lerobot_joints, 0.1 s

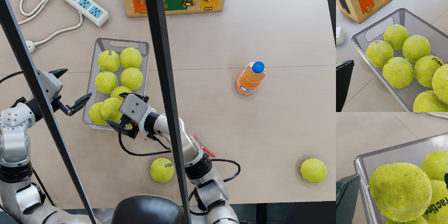R joints -50 2 24 0 10 49 34, 301 144 125, 28 90 -34, 95 -32 -4, 71. L joints -24 61 23 -8 -30 51 -55, 335 239 184, 75 -51 -43, -59 -81 -7, 82. Camera 98 -16 932, 25 3 -97, 13 -99 0
{"right_j1.pos": -49.8, "right_j2.pos": 1.8, "right_j3.pos": 24.3, "right_j4.pos": -0.2, "right_j5.pos": 9.5, "right_j6.pos": 49.3, "right_j7.pos": 33.9, "right_grip.pos": 86, "left_j1.pos": -24.1, "left_j2.pos": 61.5, "left_j3.pos": 22.8, "left_j4.pos": -7.7, "left_j5.pos": -30.3, "left_j6.pos": 51.4, "left_j7.pos": -55.4, "left_grip.pos": 99}

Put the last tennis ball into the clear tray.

{"right_j1.pos": -49.8, "right_j2.pos": 1.0, "right_j3.pos": 23.2, "right_j4.pos": -3.1, "right_j5.pos": 10.2, "right_j6.pos": 51.2, "right_j7.pos": 34.3, "right_grip.pos": 85, "left_j1.pos": -24.1, "left_j2.pos": 61.5, "left_j3.pos": 22.8, "left_j4.pos": -7.7, "left_j5.pos": -30.3, "left_j6.pos": 51.4, "left_j7.pos": -55.4, "left_grip.pos": 100}
